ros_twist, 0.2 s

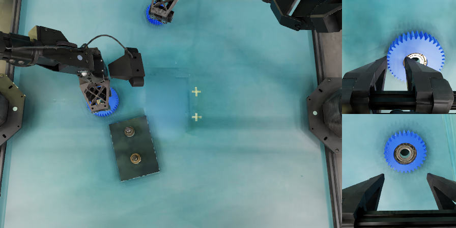R 290 1 50, 1 3 -100, 94 -33 0, 63. L 65 176 28, 3 3 -100, -98 -21 -4, 23. Camera -173 11 805, 22 -3 -98, 1 -100 3

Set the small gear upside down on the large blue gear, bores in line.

right_twist: {linear: {x: 0.004, y: 0.002, z: 0.001}, angular: {x: 0.00, y: 0.00, z: 0.00}}
right_gripper: {position: 0.064}
left_twist: {linear: {x: 0.001, y: 0.002, z: 0.000}, angular: {x: 0.00, y: 0.00, z: 0.00}}
left_gripper: {position: 0.000}
